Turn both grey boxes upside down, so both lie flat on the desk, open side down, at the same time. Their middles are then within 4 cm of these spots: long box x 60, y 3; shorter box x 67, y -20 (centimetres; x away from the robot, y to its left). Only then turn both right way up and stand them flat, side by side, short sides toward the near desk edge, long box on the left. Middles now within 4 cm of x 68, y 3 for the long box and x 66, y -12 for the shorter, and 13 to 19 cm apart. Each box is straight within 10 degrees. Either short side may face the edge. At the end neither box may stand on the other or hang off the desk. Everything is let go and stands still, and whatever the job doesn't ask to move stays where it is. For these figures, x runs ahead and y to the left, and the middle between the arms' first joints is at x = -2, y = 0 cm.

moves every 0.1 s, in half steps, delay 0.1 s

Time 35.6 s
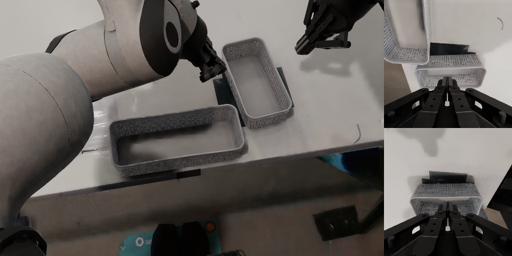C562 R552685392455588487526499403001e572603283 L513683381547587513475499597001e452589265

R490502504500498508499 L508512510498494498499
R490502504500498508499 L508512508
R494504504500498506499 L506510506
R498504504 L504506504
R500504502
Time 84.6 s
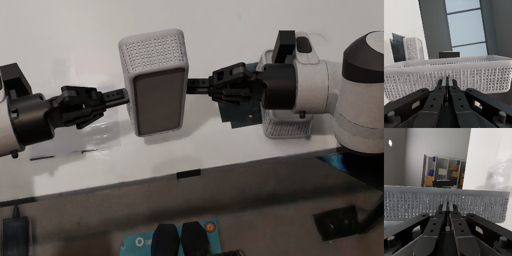C562 R500670362400501501501599517001e626633268 L473668356596501529506402482001e424582255

R470486491560478509499e475520529 L537496518558532505499
R470486491558478509499e473512529 L537496518556532507499
R470486493558478507499 L539498516556532507499
R472486495558478503499 L537498516556530509499
R472486497560478503499 L539500516556532509499
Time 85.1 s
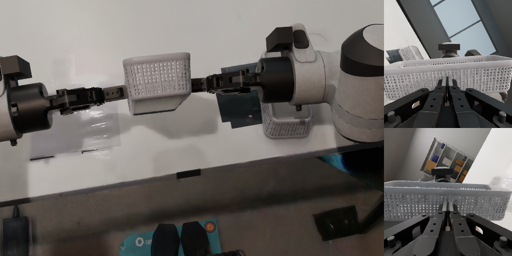C562 R499670363400501492497587549001e623637271 L472668359598502520511414450001e422585259

R474486497558478501499 L539502516553532513499
R474486497558478501499e467492528 L539504516553532515499
R474488501558478501499e465488528 L541508518551532516499
R476492503558478499499 L541514520551532518499
R476498507558480493499 L541522524551530520499
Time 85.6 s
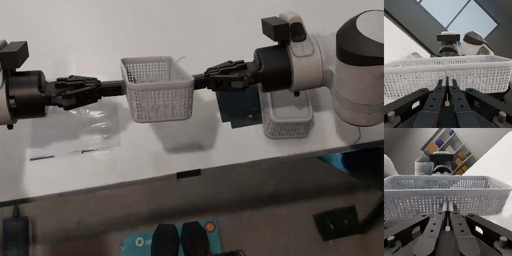C562 R499672365402508484493566575001e619637275 L472668361599508512514435425001e422587261

R475500511557480491499 L541530530551528524499
R475502513557480487499 L540538536549528528499
R475504515555480485499 L540544538547528530499
R475506519553480480499 L540548542542526534499
R475508519551480476499 L540554546540526536499
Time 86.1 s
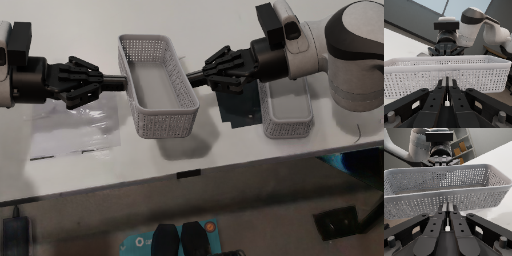C562 R499678370404521482491539592001e615637278 L472671365597521508516463408001e423588262

R473510523549480470499 L538562548536524542499
R473514527546482464499 L538568552532522544499
R473518531542484460499 L537574554528522547499
R470522535540488456499 L539578556524520549499
R468526533536488454499 L539586556518518553499
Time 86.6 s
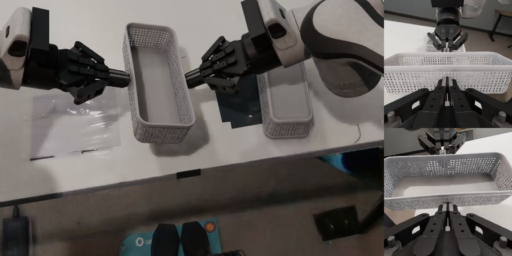C562 R499687376412544484490516598001e608633282 L471679372589545509517487402001e428589264

R469530529532490451499 L539590554514516553499
R467528518526490451499 L542592546508514552499
R467526512520492451499 L542590540502512552499
R468518504512494459499 L545584532496510542499
R468510500508496468499 L545574528494508532499
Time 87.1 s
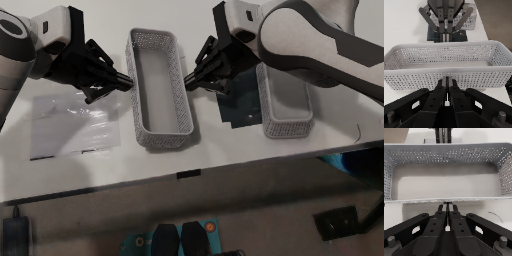C562 R499701382430571490489503599001e597626286 L471692377569572510514500401001e435590266

R468492496505498482499 L545556526495506518499
R466486494502500490499 L543554524493506512499
R466484494 L543550522494506508499
R466482492502500496499 L545546520494506508499
R468488492 L549548520494506506499
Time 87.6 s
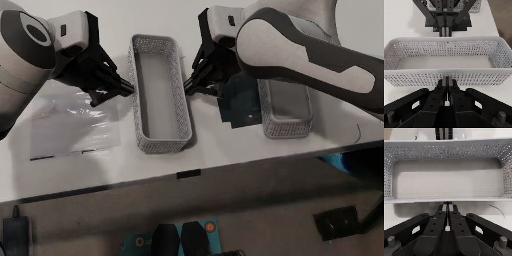C562 R499706383439579492488502599001e591623288 L470698378561578509514501401001e439592268

R468492490 L551550520494504506499
R470492491 L553546519494504506499
R471494489 L553548519496506504499
R471498489 L555546519496506504499
R469498488 L555544519496506502499
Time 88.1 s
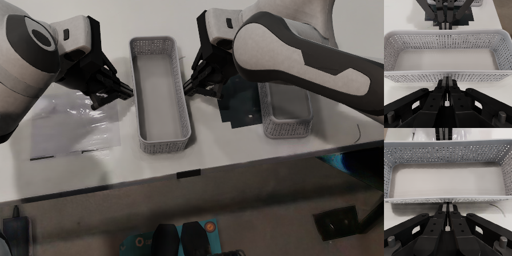C562 R499708384440580493488501599001e591623288 L469702379560580509514501401001e439593269

R469496488 L555538519496506502499
R467492486 L555532519496506502499
R467490486 L557526519496508500499
R467490486 L557522519496508500499
R467490486 L557522519496508500499
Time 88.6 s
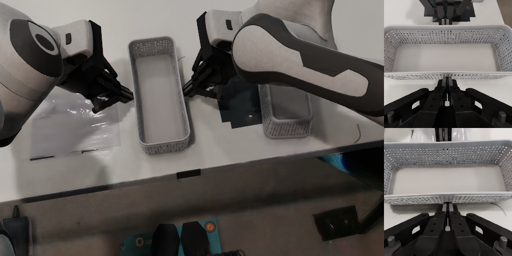C562 R499709384441580493489500599001e591623288 L469704379559580509515501401001e439594270

R467490486 L557522519496508500499
R467490486 L557522519496508500499
R467490486 L557522519496508500499
R490482490500498496499 L533514516496506504499
R512474495500500494499 L511506513498506506499
R526464493500500494499 L498496506498506506499
R542452492500500494499 L484486499498506506499
R546424492500500494499 L484456499498506506499
R543398488498498494499 L490426498496506506499
R553374480498500496499 L522400497496510504499
R565362477 L552386498496510504499
R581382474496502496499 L582406500496510504499
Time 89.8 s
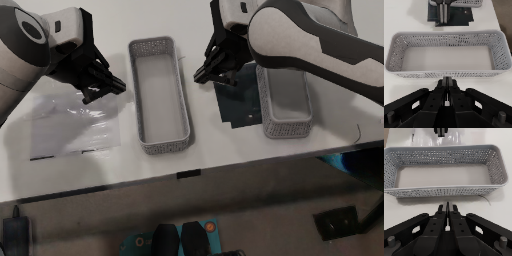C562 R506698387442581496490499600001e594618285 L467695379558581510514502401001e440590267

R594410468494502496499 L600436503494510506499
R594438464494502498499 L610462505494508506499
R592458462 L612486509494508506499
R590470462 L609496513494508506499
R588472462496496502499 L603498519496506506499
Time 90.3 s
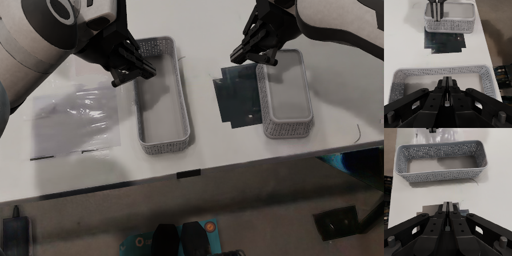C562 R523686388443582498495499600001e601611279 L484682378559580507510501401001e444586263

R590474464 L603504525498506506499
R590474466 L605510529500504506499
R588474466498496502499 L609516531500504506499
R588476468 L611522533498504506499
R588476468 L611524533498504506499
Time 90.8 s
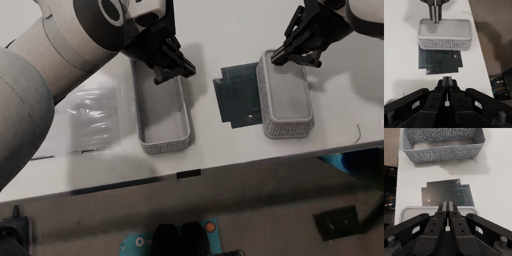C562 R542687387443582498497500600001e608611275 L501681377559581505508500400001e450587264

R582478470 L604524535498504504499
R557476473e513470471 L580520534
R545478476500496502499e509472476 L570522533
R537480480 L561520531
R537480480 L557520531
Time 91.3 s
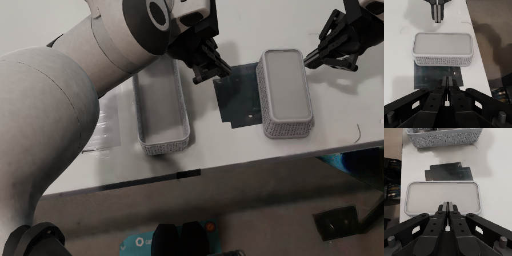C562 R556688386443582499498500600001e613611271 L516682378559581503506499400001e455591266

R535480480 L553518529500502506499
R531480479 L549518526
R527478479498494500499 L545518526
R523478481498494502499 L541516526
R521476483498494502499 L539516526
